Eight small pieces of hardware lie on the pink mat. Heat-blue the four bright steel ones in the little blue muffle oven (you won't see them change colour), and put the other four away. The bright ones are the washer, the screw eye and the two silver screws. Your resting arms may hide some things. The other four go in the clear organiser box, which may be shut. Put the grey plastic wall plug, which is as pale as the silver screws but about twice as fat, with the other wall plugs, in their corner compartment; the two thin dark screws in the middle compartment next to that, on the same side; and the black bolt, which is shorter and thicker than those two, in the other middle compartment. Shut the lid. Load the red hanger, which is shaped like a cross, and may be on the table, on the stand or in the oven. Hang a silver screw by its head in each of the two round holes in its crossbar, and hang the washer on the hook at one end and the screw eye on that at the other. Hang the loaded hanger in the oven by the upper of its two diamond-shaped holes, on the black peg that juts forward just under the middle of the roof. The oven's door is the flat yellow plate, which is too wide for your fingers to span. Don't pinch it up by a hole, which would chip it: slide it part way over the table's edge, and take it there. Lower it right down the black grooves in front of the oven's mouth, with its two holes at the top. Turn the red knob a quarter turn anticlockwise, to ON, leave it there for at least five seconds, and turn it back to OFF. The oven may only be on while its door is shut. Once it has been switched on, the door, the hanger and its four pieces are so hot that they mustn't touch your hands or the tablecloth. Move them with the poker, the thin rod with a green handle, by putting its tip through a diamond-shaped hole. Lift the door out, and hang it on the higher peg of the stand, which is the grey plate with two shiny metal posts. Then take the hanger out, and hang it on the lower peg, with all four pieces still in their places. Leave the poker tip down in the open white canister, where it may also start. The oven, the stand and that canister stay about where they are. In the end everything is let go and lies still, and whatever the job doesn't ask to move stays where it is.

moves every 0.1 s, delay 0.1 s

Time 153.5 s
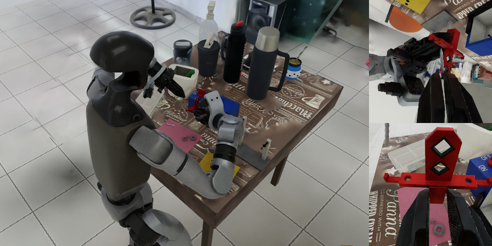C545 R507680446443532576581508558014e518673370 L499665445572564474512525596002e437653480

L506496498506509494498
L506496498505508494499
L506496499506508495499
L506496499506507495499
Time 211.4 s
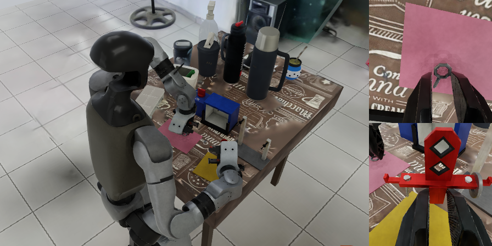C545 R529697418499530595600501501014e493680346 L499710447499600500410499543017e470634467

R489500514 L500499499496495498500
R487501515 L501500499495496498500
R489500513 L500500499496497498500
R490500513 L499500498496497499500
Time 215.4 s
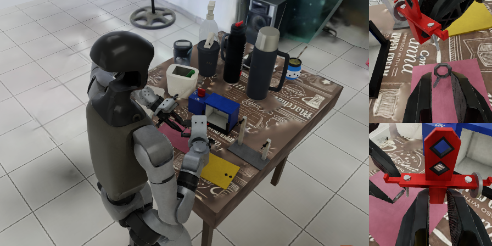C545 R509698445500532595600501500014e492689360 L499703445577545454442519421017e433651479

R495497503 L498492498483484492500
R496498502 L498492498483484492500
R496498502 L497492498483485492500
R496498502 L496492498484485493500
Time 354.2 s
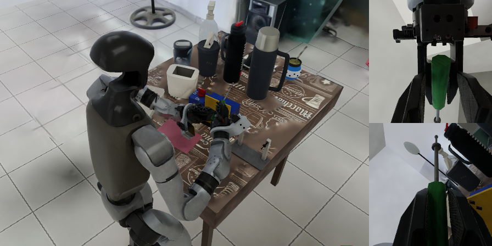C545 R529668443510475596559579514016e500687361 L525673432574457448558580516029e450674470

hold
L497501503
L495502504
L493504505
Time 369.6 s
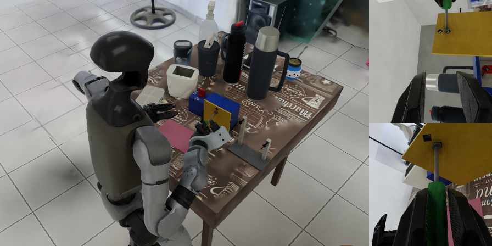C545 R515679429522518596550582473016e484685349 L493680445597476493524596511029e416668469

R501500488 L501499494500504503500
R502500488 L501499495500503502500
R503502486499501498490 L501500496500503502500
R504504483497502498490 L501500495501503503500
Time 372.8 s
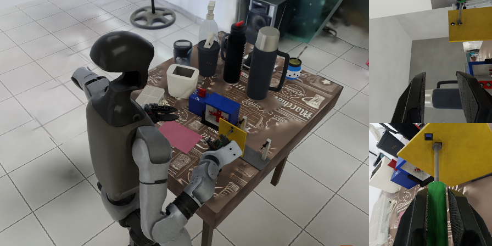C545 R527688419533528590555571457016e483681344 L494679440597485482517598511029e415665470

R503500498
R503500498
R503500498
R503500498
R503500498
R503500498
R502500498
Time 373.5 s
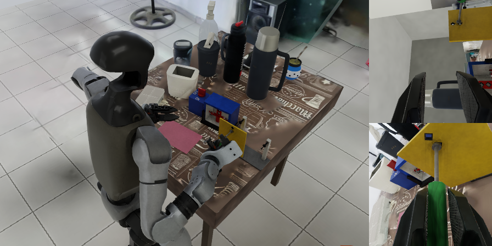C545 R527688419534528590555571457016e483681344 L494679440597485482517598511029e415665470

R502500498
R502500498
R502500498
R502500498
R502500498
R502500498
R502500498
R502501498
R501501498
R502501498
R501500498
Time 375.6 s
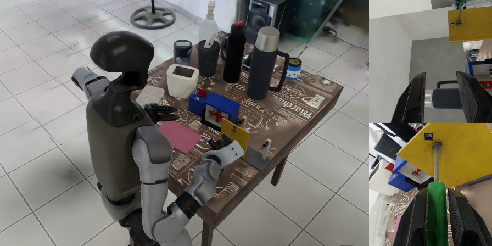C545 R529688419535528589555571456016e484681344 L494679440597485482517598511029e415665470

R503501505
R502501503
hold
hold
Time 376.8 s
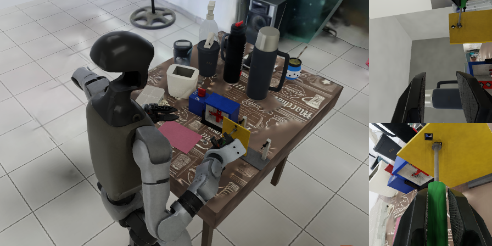C545 R530688420534528590555571456016e486682345 L494679440597485482517598511029e415665470

R502501503
R502501503
R502501503
R503501503
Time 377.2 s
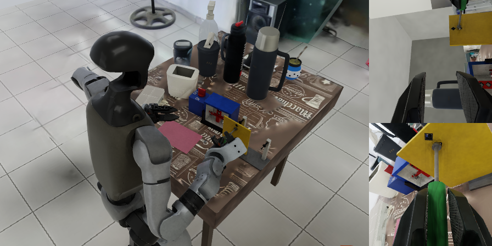C545 R531688422534528590555571456016e488683346 L494679440597485482517598511029e415665470

R504500503
R504500503
R503501503
R503502503
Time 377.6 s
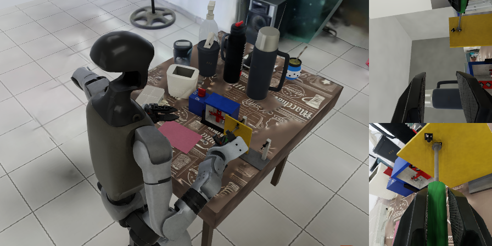C545 R532688423534528590555571456016e489683347 L494679440597485482517598511029e415665470

R502502503
R502504501
R501505500
R501504500
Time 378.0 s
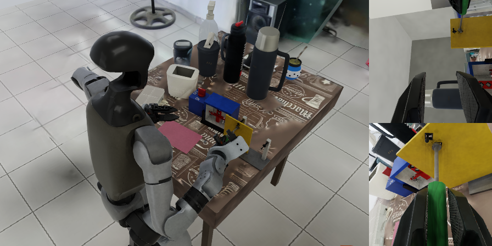C545 R532689424534529590555571456016e490683348 L494679440597485482517598511029e415665470

R500502500
hold
hold
hold
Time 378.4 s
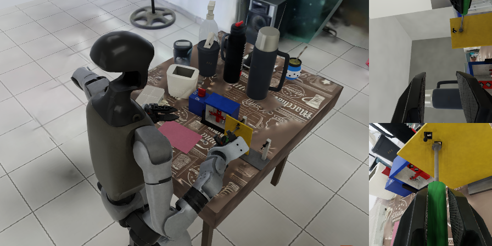C545 R533690424534528590555571457016e490683348 L494679440597485482517598511029e415665470

hold
hold
hold
R500501499
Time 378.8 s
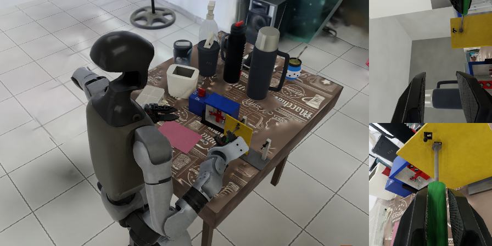C545 R533690424534528590555571457016e489684348 L494679440597485482517598511029e415665470

R501502499
R500501498
R498501498
R498501497
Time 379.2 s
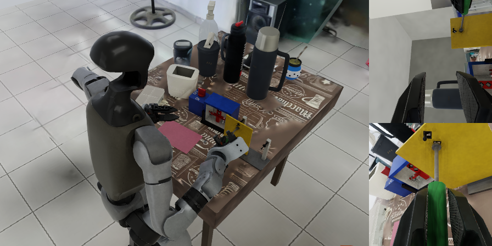C545 R532690423534529590555571456016e489684348 L494679440597485482517598511029e415665470

R498500497
R498500496
R498499496
R498499496
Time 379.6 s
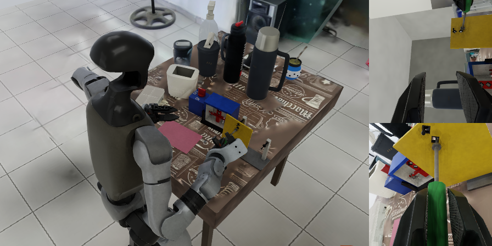C545 R531691422534529590555571456016e488683347 L494679440597485482517598511029e415665470

R498499496
R498499496
R498499496
R496499494
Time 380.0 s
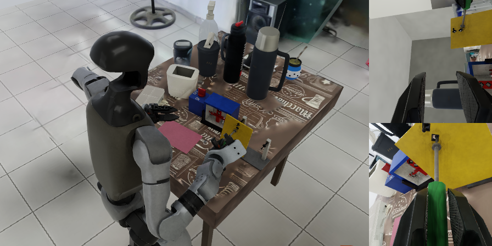C545 R530691421534529590555571456016e486683346 L494679440597485482517598511029e415665470

R495499493
R495500494
R496500495
R496499495
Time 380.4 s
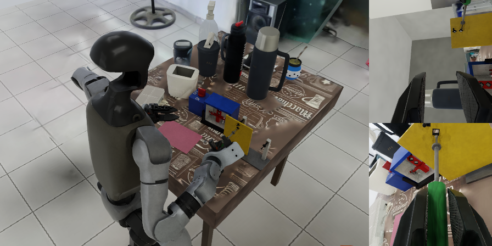C545 R529691419534529589555571456016e484682345 L494679440597485482517598511029e415665470

R496499494
R496499494
R496499495
R498499497
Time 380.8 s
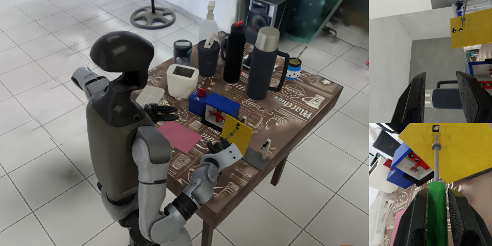C545 R527691418534529589555571456016e482681343 L494679440597485482517598511029e415665470

R500499498
hold
hold
hold
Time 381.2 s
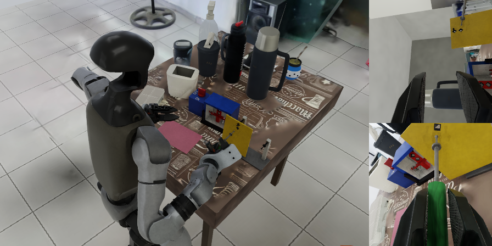C545 R527690417534528590555571456016e481681343 L494679440597485482517598511029e415665470

hold
hold
hold
hold
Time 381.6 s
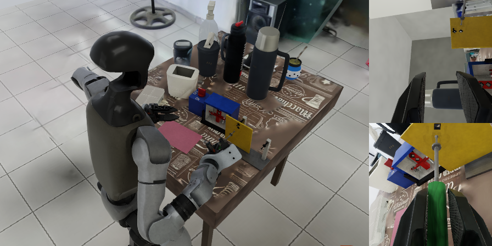C545 R527690417534528590555571456016e481681343 L494679440597485482517598511029e415665470

hold
hold
hold
hold
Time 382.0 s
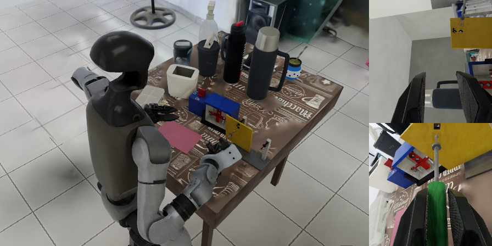C545 R527690417534528590555571456016e481681343 L494679440597485482517598511029e415665470

hold
hold
hold
hold
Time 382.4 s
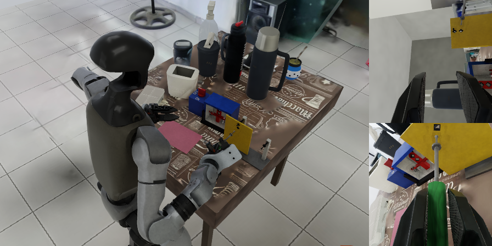C545 R527690417534528590555571456016e481681343 L494679440597485482517598511029e415665470

hold
hold
hold
hold
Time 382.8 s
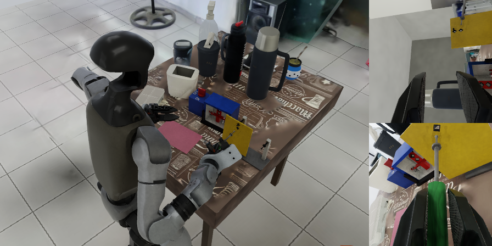C545 R527690417534528590555571456016e481681343 L494679440597485482517598511029e415665470

hold
hold
hold
hold
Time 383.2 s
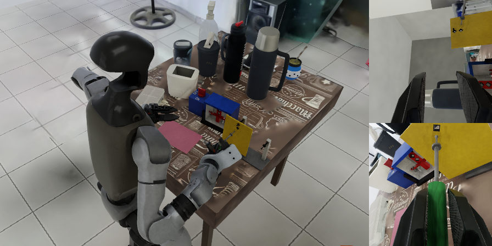C545 R527690417534528590555571456016e481681343 L494679440597486482517598511029e415665470

hold
hold
hold
hold
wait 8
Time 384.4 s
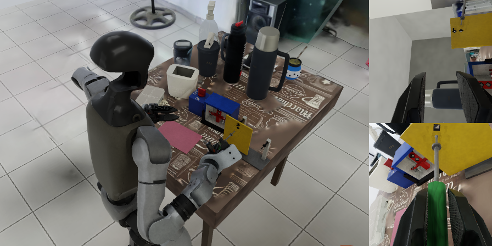C545 R527690417534528590555571456016e481680343 L494679440597486482517598511029e415665470

hold
R495501496
R491502492
R489501490
R492499493
R495503499498500498490 L500501503501501500500
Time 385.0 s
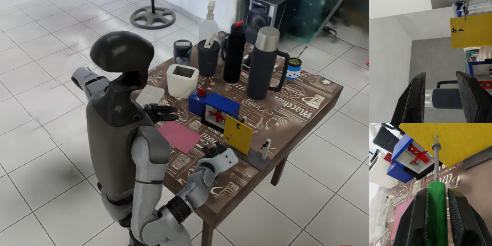C545 R523692414534529589554572456016e477679341 L494679440597486482517598511029e415664470

R496508504496500498490 L500501506503501500500
R494513507494499498490 L501502509504501500500
R493514508494499498490 L501502510504500500500
R492514509494499498490 L501502510504500500500
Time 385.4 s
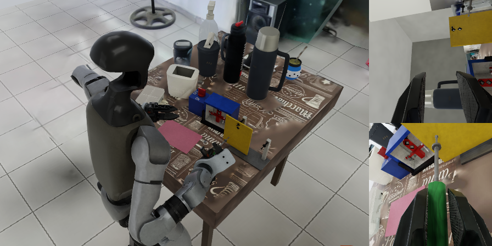C545 R522695415534534588556568452016e476679342 L494680442597486480517598513029e415663471

R492514509495499499490 L501502510504500500500
R494510507496498499490 L501501507
R494508509496498498490 L501501508503500499500
R493509511495498497490 L501502510504501499500
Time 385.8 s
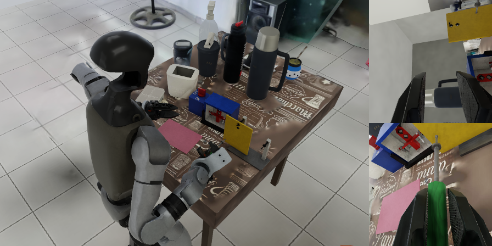C545 R520699417534538586557564449016e476681343 L494681444597487479517597517029e416661472

R492510514494498496490 L501502513506501500500
R491510515494498496490 L501503513506500500500
R491510515495498496490 L502502513505500499500
R491509515495498496490 L502502513505500499500
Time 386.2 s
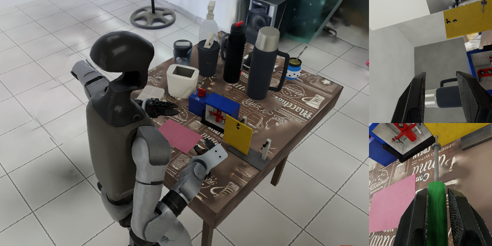C545 R519703421534543584561558445016e477683346 L494681448597488477517596522029e416659473

R492507512496498496490 L501501511505500500500
R493505513496497496490 L501501510504500500500
R494503516496498495490 L502501510504500499500
R494502519496498494490 L502501512505500499500
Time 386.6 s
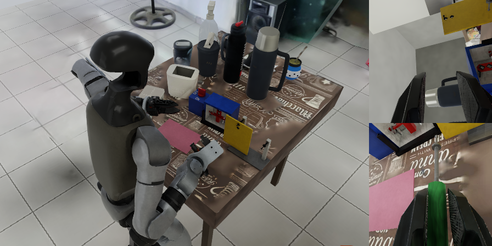C545 R517705424535546582564552443016e477686349 L494682450596489476518595526029e416657473

R493503518496498494490 L501501512505500499500
R493502518495497494490 L501501512505500500500
R493502518496497494490e509506512 L502501511504500500500
R493500518496497493490 L502501510504500499500
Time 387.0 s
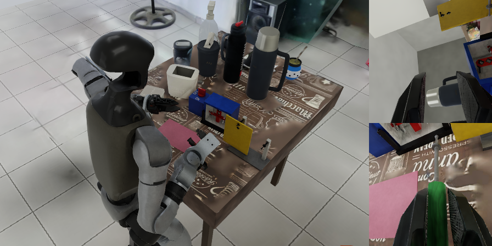C545 R516706430536548580569544442016e480688354 L495683453596489474518593530029e417657473

R494499518497498493490 L501500510504500499500
R496496519498499493490 L501500510504499499500
R494497518498498494490 L502499509503500499500
R495498516498498494490 L502499508503499499500
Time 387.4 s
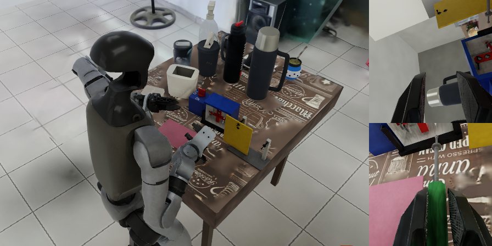C545 R515706436539549578573535442016e483690358 L495684455596490474519592533029e417656474

R496497515499498494490 L502499506
R497496514499498495490 L501498505
R497496513499498495490 L501498505
R497496513500499495490 L501498505
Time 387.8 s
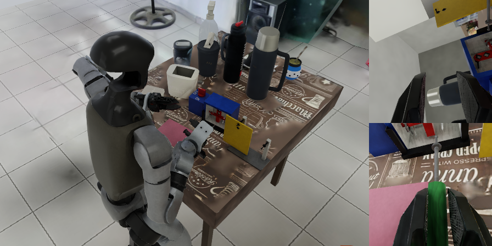C545 R515705439541548577576529442016e484692362 L495684456596490473519592534029e417656474

R497496512500499496490 L501498505
R498495511501499497490 L501498505
R499495510 L501498504
R500496509 L501498504
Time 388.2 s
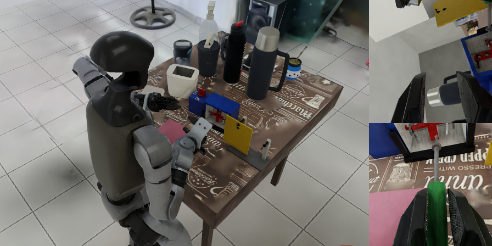C545 R515705442542548577577526442016e485692365 L495684456596490473519592534029e417656474

R500496510 L501498504
R500496509 L501498504
R501496509 L501498504
R500496507 L501499504
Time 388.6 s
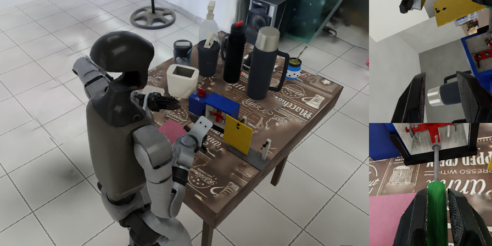C545 R516705444542548577577526442016e486692366 L495684456596490473519592535029e417656474

R501496507 L501499503
R501495507 L501500502
R501495509
R500495509
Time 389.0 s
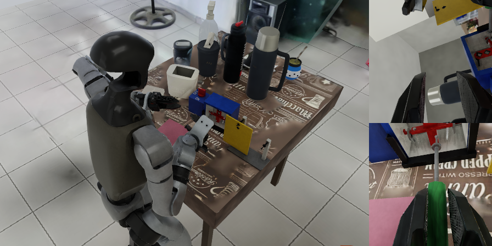C545 R517705445542548577577525442016e487693368 L495684457596490474519592535029e417656474

R501496509
R501495509
R500495509
R498495507
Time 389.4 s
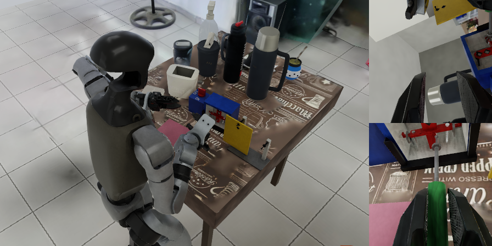C545 R518706446543548577577525441016e488693369 L495684457596490474519592535029e417656474

R498495506
R497494505
R497494505
R497494505
R497494505
R497494506
R498494506
R498494505
R498494505
R498494505
R497494505
R497494505
R497494505
R497494505
R498494505
R498494505
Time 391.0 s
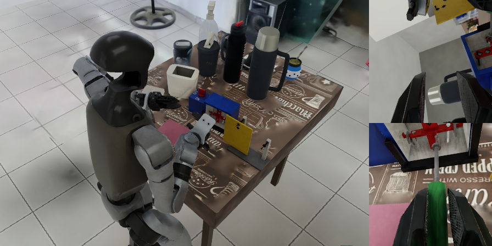C545 R518706447542548577577525442016e488693370 L495684457596490474519591535029e417656474

R498496503
R498497502
R498497502
R499498502
R499498502
R499498502
R499498502
R499498502
R500497504
R501496506
